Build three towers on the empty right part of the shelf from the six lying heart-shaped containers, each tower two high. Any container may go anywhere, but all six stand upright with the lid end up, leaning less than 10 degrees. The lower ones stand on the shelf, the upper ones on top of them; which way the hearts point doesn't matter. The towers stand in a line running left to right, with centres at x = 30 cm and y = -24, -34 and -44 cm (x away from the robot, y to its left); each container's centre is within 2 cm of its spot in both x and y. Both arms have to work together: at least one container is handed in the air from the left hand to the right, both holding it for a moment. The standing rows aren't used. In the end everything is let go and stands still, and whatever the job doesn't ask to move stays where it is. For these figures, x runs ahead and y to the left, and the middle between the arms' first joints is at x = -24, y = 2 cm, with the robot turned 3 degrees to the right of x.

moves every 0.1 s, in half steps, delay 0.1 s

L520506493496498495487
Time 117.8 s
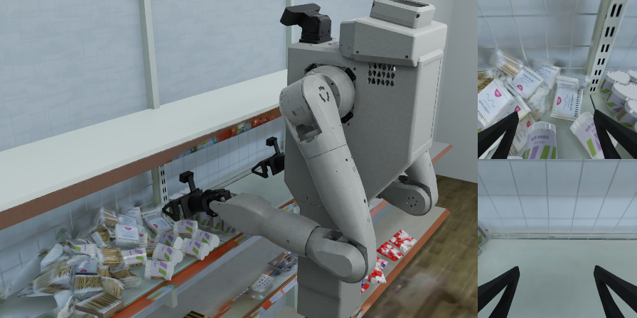C521 R519703760425537555560500580089e642693660 L444699662425532557561502579089e576693571

L541518488495498489487
L577528473484494475494
L608546465475490459500
L614546466474490457500
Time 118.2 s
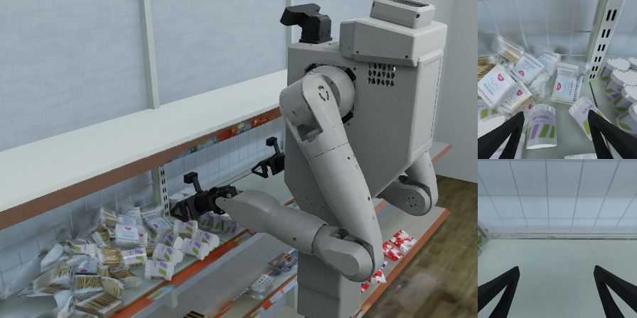C521 R519703760425537555560500580089e642693660 L453702658427546551559502581076e581691569

L602544467476490460500e559470496
L574548476484492472500e538476487
L554550485491496481500
L529544492493498490500
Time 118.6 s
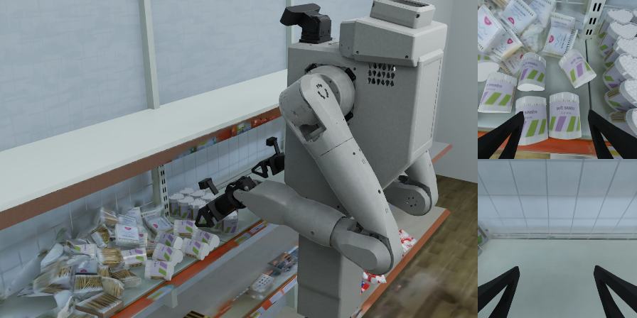C521 R519703760425537555560500580089e642693660 L470709654438567540554500584076e592685569

L512540496496498495500
L503524500e489500485
L503512500e489500485
L504506502
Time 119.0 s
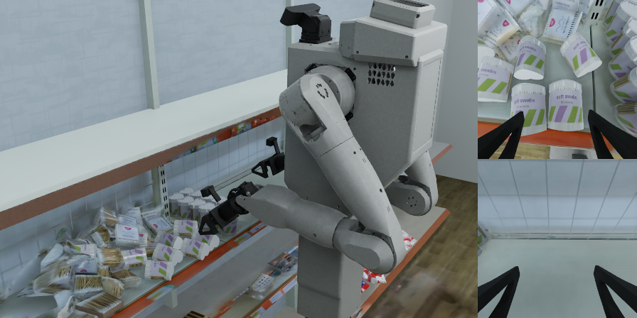C521 R519703760425537555560500580089e642693660 L472715653439570537552501585076e593684568

L503506500
L503506500
L503506500
L503506500
L503506500
L503504500
L503504500
L503504500
L503504500
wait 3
L515504504499500498494
L528506507499502498494
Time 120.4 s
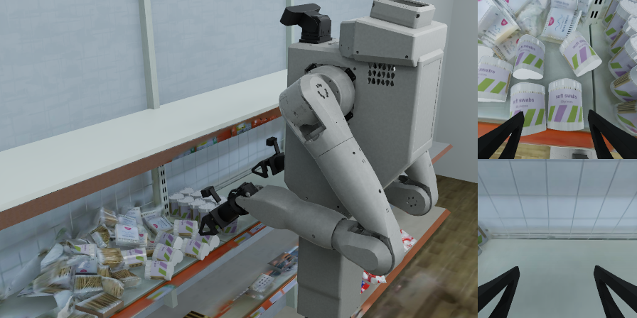C521 R519703760425537555560500580089e642693660 L473716653439570537553501585075e592684567

L525516511e504490482
L520526507e497494480
L504530509
L492532506
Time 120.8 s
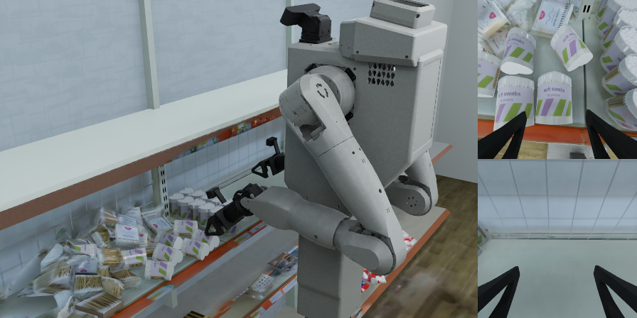C521 R519703760425537555560500580089e642693660 L477719656440571538554500584070e593684566

L486532508
L483528510e469514491
L483526510e466514488
L482528506
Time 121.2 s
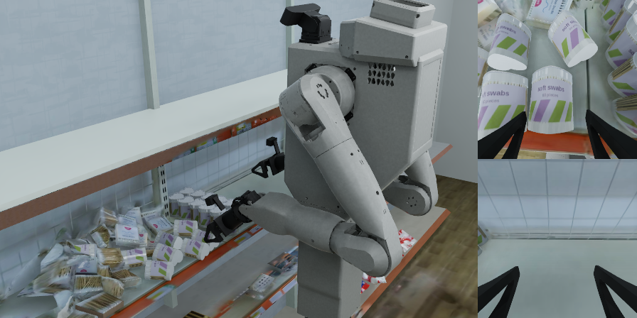C521 R519703760425537555560500580089e642693660 L476725657441571537553500585070e590685566

L488526504
L491522504
L494514502
L497506500
